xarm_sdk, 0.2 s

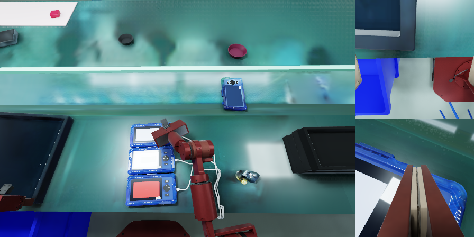R 656 -96 61, 62 33 -71, 47 -88 0, 0. L 327 415 117, -1 1 -100, -1 -100 -1, 74. Camera 354 -176 767, 43 2 -90, 1 -100 -2
right.set_servo_cartesian([656.1, -95.7, 61.4, -180.0, -44.7, 28.1])
right.set_gripper_position(0)
left.set_servo_cartesian([326.7, 414.7, 117.4, -179.5, 0.6, -0.8])
left.set_gripper_position(850)

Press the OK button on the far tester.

right.set_servo_cartesian([656.1, -95.9, 58.6, -180.0, -44.6, 28.2])
left.set_servo_cartesian([326.4, 414.8, 117.2, -179.5, 0.6, -0.7])
